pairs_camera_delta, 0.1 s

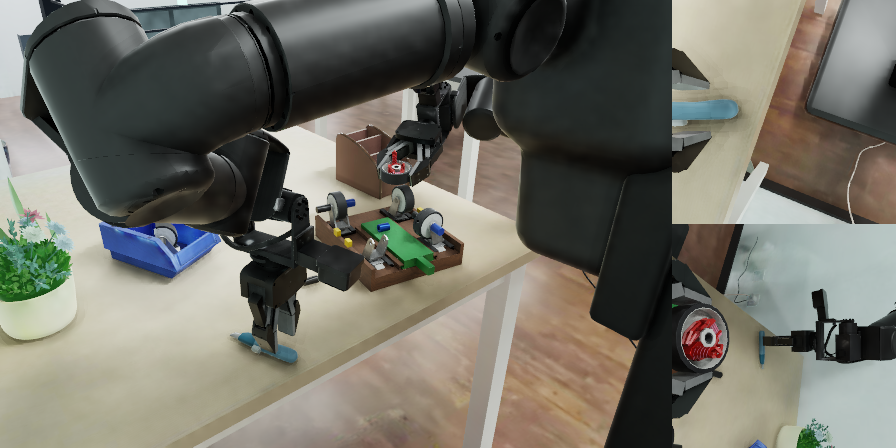R 109 -89 986, -49 69 -53, -85 -25 47, 56. L -83 157 788, 0 88 47, -51 40 -76, 37. Camera 551, 0 -88 -47

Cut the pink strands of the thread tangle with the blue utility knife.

R: position x=+0 y=+0 z=+0 rotation rx=+0.1 ry=+0.0 rz=+0.0 grip=-41 | L: position x=+1 y=+8 z=+5 rotation rx=-0.1 ry=+0.2 rz=+0.0 grip=+1
